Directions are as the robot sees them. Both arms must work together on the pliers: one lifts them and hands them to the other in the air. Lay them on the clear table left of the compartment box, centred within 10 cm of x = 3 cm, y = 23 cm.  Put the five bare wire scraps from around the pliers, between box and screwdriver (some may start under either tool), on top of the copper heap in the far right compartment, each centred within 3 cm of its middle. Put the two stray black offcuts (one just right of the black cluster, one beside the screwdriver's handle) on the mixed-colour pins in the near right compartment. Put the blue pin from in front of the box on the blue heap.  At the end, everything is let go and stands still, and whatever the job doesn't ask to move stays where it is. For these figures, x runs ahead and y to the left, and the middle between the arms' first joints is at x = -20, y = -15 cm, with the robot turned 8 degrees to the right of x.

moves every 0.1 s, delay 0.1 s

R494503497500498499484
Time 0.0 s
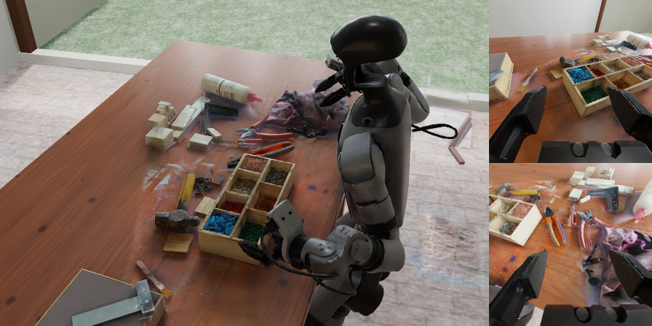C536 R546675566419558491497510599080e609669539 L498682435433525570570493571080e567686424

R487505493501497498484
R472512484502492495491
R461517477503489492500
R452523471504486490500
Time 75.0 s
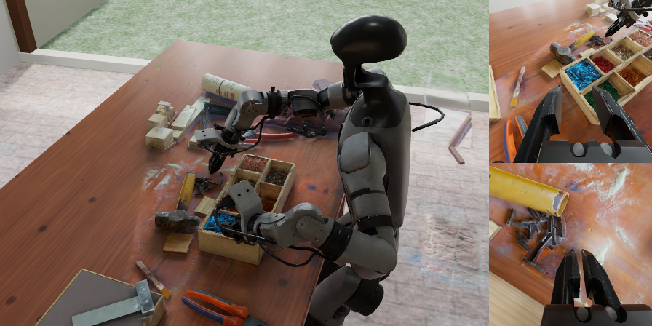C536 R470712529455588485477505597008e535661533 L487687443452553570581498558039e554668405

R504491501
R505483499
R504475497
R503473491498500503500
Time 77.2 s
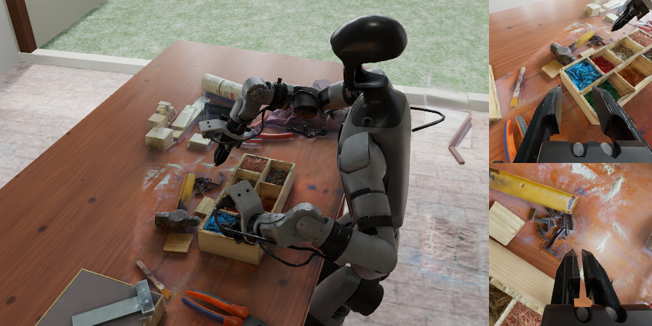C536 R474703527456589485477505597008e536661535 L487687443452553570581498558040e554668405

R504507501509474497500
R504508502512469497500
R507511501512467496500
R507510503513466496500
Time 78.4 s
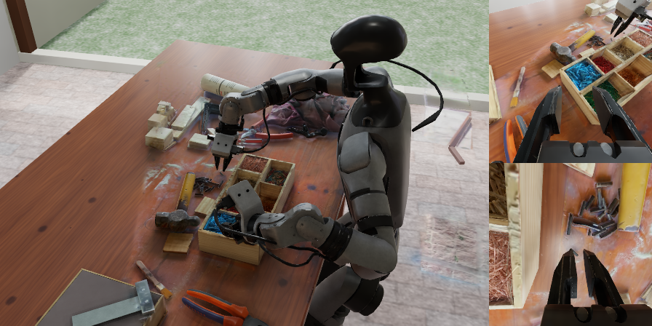C536 R476706519486597482402489514015e533649536 L487687443452553570581498558040e554668405

R503504508511472498500
R502503507508480498500
R501502508506487499500
R500502507504495500500
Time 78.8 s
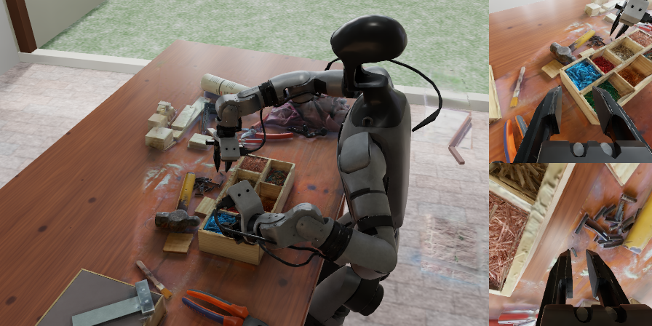C536 R477708518492599488402490482019e531649533 L487687443452553570581498558040e554668405

R500501507503499500500
R499500506
R499500506
R499500506
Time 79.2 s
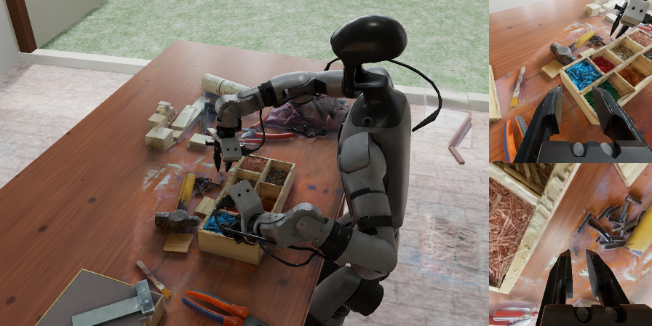C536 R477708518493599489403491478019e531649533 L487687443452553570581498558040e554668405

R500500504
R500500503
hold
hold
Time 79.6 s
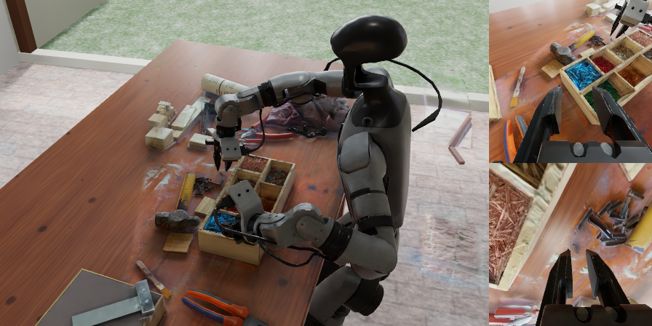C536 R477708519493599491403491479019e531649533 L487687443452553570581498558040e554668405

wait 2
R500501502501497500500
R501502504503494501500
R501506504503494501500
R501509502502495501500
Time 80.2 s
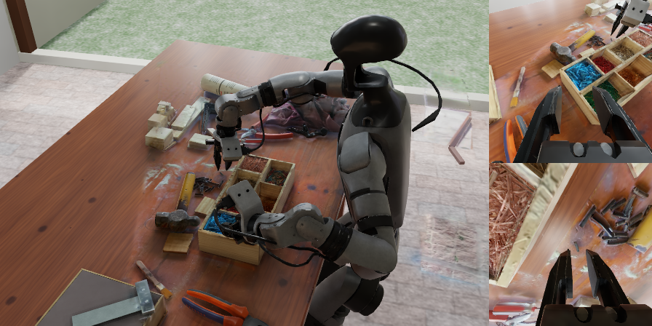C536 R477708520493599492403491477019e531649533 L487687443452553570581498558040e554668405

R500513500
R502516500
R502513500
R502509501
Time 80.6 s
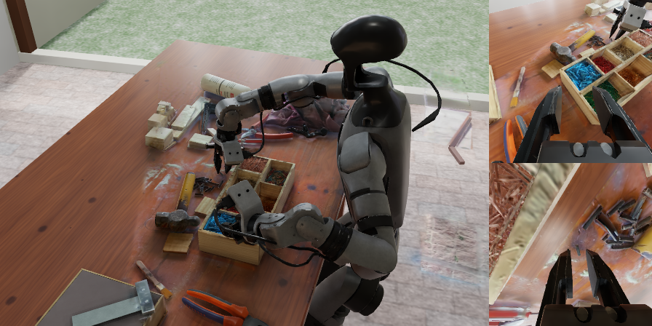C536 R477711520492599493405490472019e531651531 L487687443452553570581498558040e554668405

R502508500
R503508500
R503507500500500499481
R504507499500500498481
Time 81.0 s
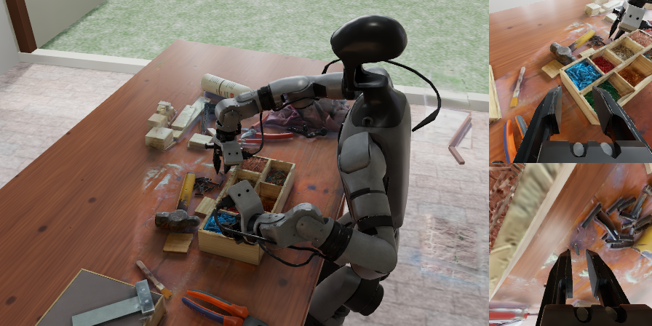C536 R476712521491599494405489472014e531652530 L487687443452553570581498558040e554668405

R504507499500500498493
R504507499
R504507499
R504507499
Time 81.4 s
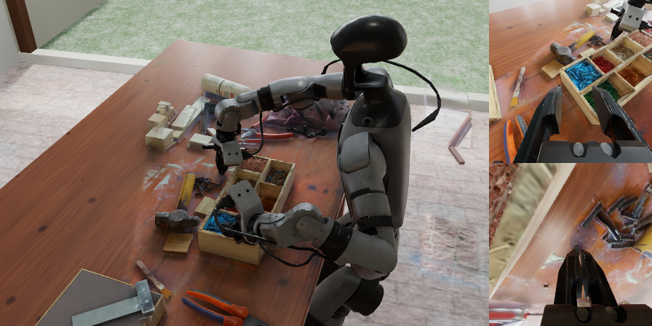C536 R476712521491599494405490472004e531652530 L487687443452553570581498558040e554668405

R504499499
R504492499
R506484498
R505478498
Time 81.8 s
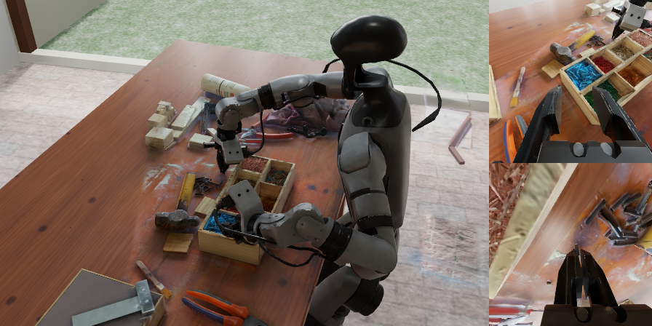C536 R477710522492600495404491472004e531650532 L487687443452553570581498558040e554668405

R508481497
R511486496
R508493495
R504496494
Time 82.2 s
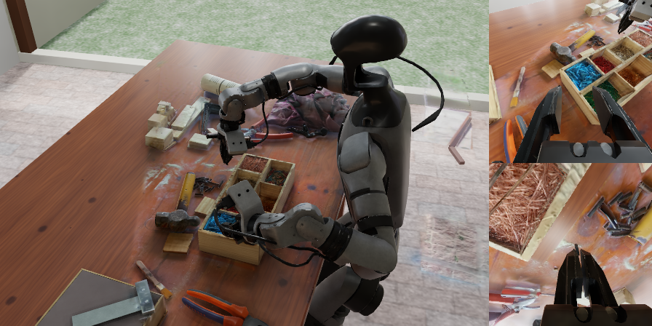C536 R479705523492600496404492472004e533646538 L487687443452553570581498558040e554668405

R500498494
R499498495
R499498497
R499498496
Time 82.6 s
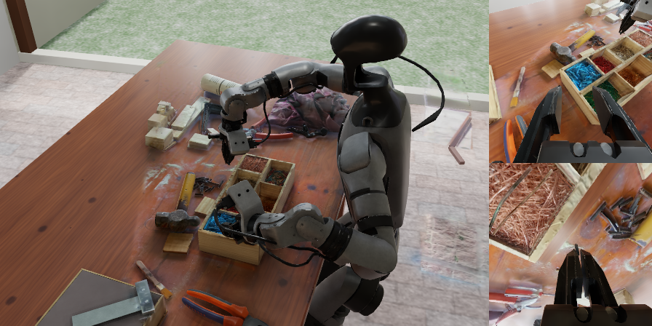C536 R481704523493600496405492471004e534645539 L487687443452553570581498558040e554668405

R499499497
hold
hold
hold
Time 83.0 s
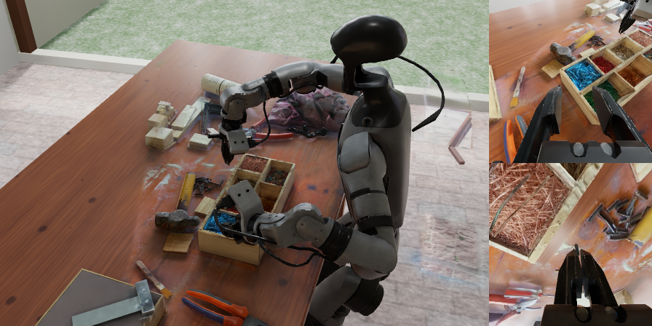C536 R481704522493600494405491472004e534645539 L487687443452553570581498558040e554668405

hold
R501492499500501499497
R501483499
R517468490500504497497
R532459483500506496497
R551463472500507495497
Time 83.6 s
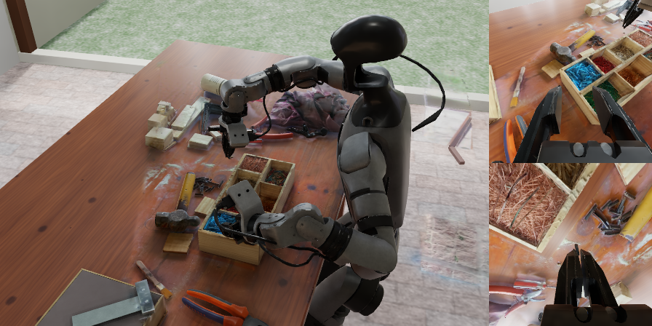C536 R483696521493600495403492475004e535641541 L487687443452553570581498558040e554668405

R562473465500506494497
R568495464501507493497
R567511466501507494497
R550531476502507495497
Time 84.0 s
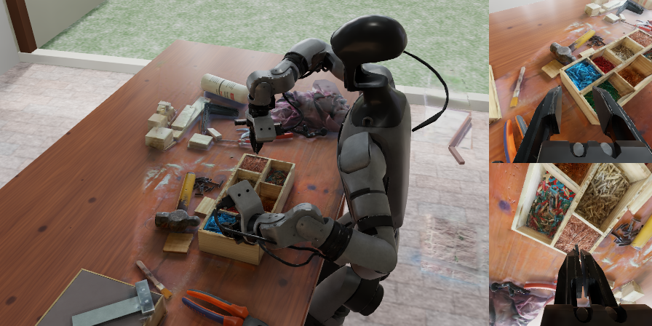C536 R502688511500600496401499483004e539634546 L487687443452553570581498558040e554668405

R535544485501507496497
R516539494501506498497
R507528499501504499497
R502514501
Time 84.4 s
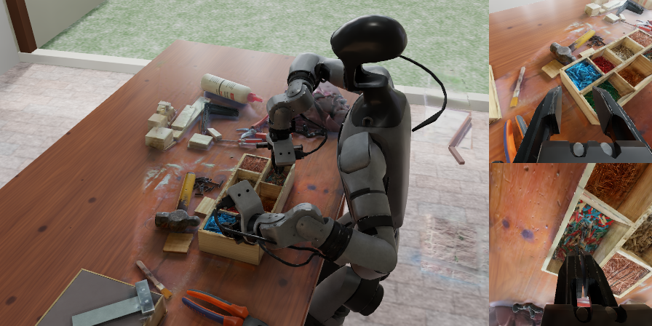C536 R514701505505600496401504490004e537642544 L487687443452553570581498558040e554668405

R501508501
R500504501
R500503501
R500503501
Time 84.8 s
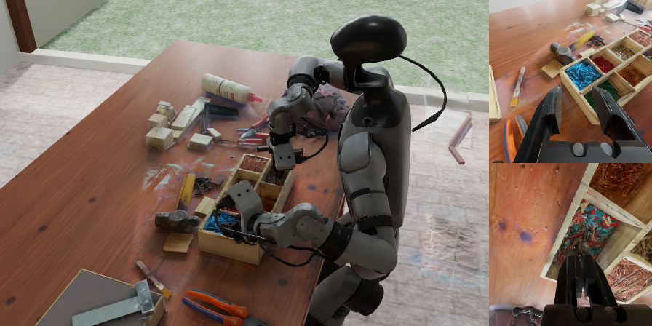C536 R514703505505600497400505491004e537643543 L487687443452553570581498558040e554668405

R501503500
R501502500
hold
hold
